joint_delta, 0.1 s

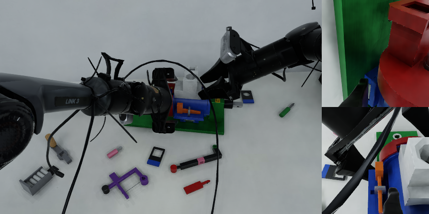R joints 8 127 -93 64 61 -106, 460 -63 124, 13 81 -57, 98 -18 -3, 51. L joints -30 121 -75 -15 2 -95, 463 17 76, 63 -36 -69, 73 -5 68, 97. Camera -12 20 547, 69 4 -72, 0 -100 -5

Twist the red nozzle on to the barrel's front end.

R488493502492511475501 L511470522526516495501
